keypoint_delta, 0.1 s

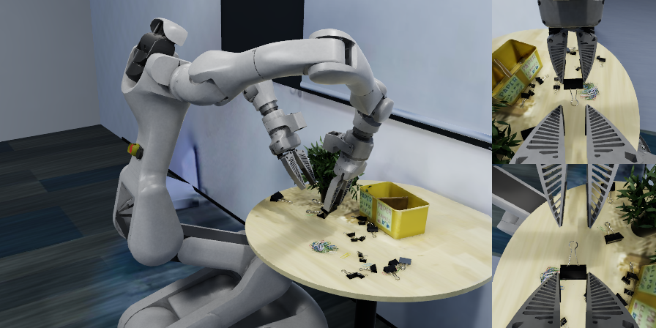R 258 697 1574, -24 95 22, 67 0 75, 48. L 184 660 1643, 44 79 -42, -69 0 -73, 39. Base. Camera 819, 0 34 94, 100 0 0

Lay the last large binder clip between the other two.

R496498501502499506499500496 L500500500497500497503500504 B500500500
